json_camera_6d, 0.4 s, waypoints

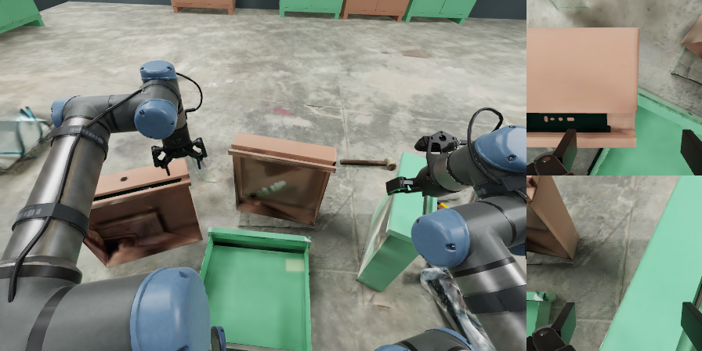R 388 47 670, 1 29 96, 100 3 -2, 87. L -246 -15 766, -4 71 71, 94 -22 27, 87. Camera 927, 3 -71 -71
{"right": {"position": [0.388, 0.047, 0.670], "rotation": [0.031, -0.958, 0.285, 0.999, 0.028, -0.016], "gripper": 0.087}, "left": {"position": [-0.246, -0.015, 0.766], "rotation": [-0.351, -0.671, 0.653, 0.936, -0.224, 0.272], "gripper": 0.087}}

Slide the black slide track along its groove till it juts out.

{"right": {"position": [0.388, 0.047, 0.670], "rotation": [0.031, -0.958, 0.285, 0.999, 0.028, -0.016], "gripper": 0.087}, "left": {"position": [-0.244, -0.011, 0.772], "rotation": [-0.349, -0.672, 0.654, 0.936, -0.224, 0.270], "gripper": 0.015}}
